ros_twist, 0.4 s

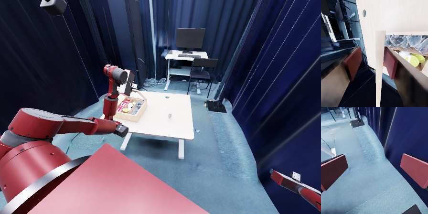R 630 -437 -14, 74 -2 -67, -3 -100 0, 92. L 608 578 262, 66 16 -73, -71 -17 -68, 38. Base. Head 31 39. Camera 83 30 674, 67 40 -63, 51 -86 0

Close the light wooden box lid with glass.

right_twist: {linear: {x: 0.000, y: 0.000, z: 0.000}, angular: {x: 0.00, y: 0.00, z: 0.00}}
right_gripper: {position: 0.092}
left_twist: {linear: {x: -0.044, y: -0.008, z: -0.030}, angular: {x: 0.02, y: -0.08, z: 0.01}}
left_gripper: {position: 0.037}
cmd_vel: {linear: {x: 0.000, y: 0.000}, angular: {z: 0.002}}
head: {pan: 0.00, tilt: 0.00}
